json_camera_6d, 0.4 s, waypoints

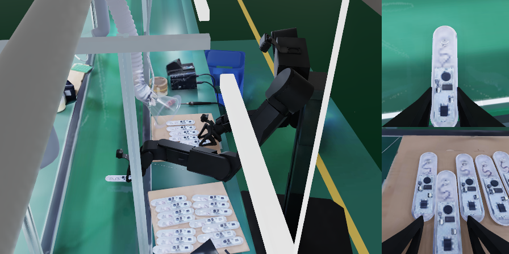R 46 63 2027, -78 54 31, -7 -58 81, 59. L -255 207 1822, -54 68 50, 3 -58 81, 32. Camera 1213, 0 -83 -56
{"right": {"position": [0.046, 0.063, 2.027], "rotation": [-0.617, -0.617, -0.489, -0.070, -0.576, 0.814], "gripper": 0.059}, "left": {"position": [-0.255, 0.207, 1.822], "rotation": [-0.842, -0.454, -0.292, 0.031, -0.580, 0.814], "gripper": 0.032}}

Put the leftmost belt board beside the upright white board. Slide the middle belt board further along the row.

{"right": {"position": [0.047, 0.069, 2.030], "rotation": [-0.621, -0.616, -0.484, -0.068, -0.573, 0.817], "gripper": 0.020}, "left": {"position": [-0.203, 0.184, 1.804], "rotation": [-0.825, -0.495, -0.273, 0.068, -0.566, 0.822], "gripper": 0.021}}
